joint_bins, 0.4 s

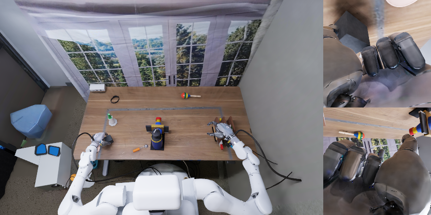R joints -100 -57 28 -98 0 36 7, 430 -374 216, 27 65 -71, -96 20 -19, 51, tips -51 -138 228, -47 -201 228, -17 -149 123, 4 -150 118, 19 -160 112. L joints 86 58 -9 -105 25 5 -11, 477 404 43, 8 -15 -99, 91 42 1, 46, tips -73 132 225, -74 192 225, -35 144 125, -13 145 122, 3 153 113. Camera -113 -18 1442, 53 -2 -85, -7 -100 -2

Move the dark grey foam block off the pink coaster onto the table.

128 128 128 128 128 128 128 133 128 128 128 128 128 128 128 128 128 128 128 128 128 128 128 127 128 131 132 129 126 130 0 128 128 128 128 128 128 128 128 128 128 128 128 128 128 128
